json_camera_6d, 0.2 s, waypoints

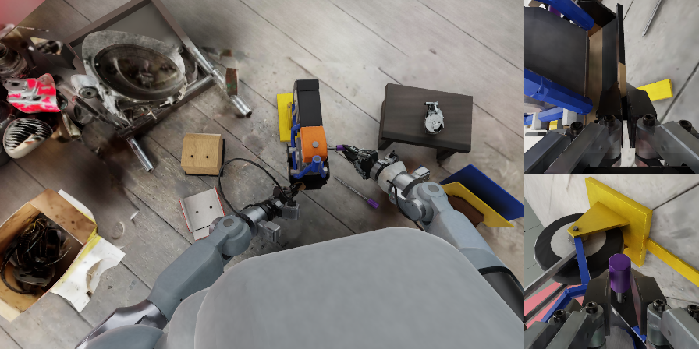R 252 -78 1115, -56 -50 66, 3 79 61, 17. L 114 33 1108, 64 -42 64, 4 85 52, 4. Camera 1203, 0 -24 -97
{"right": {"position": [0.252, -0.078, 1.115], "rotation": [0.829, -0.361, 0.428, 0.027, 0.789, 0.614], "gripper": 0.017}, "left": {"position": [0.114, 0.033, 1.108], "rotation": [0.767, 0.307, -0.564, 0.039, 0.854, 0.519], "gripper": 0.004}}

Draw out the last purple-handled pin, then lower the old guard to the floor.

{"right": {"position": [0.266, -0.082, 1.116], "rotation": [0.834, -0.360, 0.417, 0.030, 0.785, 0.619], "gripper": 0.000}, "left": {"position": [0.114, 0.033, 1.108], "rotation": [0.770, 0.311, -0.557, 0.031, 0.854, 0.519], "gripper": 0.000}}
